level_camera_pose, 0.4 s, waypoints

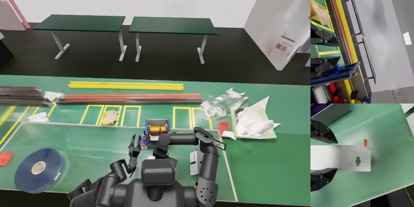R 29 1182 368, -4 100 3, -45 1 -89, 65. L -137 1054 543, 7 9 99, 96 27 -9, 28. Camera 1324, 1 77 64, 100 -1 0
R507795342496600503455501411065 L466764386507509599596527491028

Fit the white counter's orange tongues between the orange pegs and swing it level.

R505783348493600505454501411050 L468764381514503599591539486029
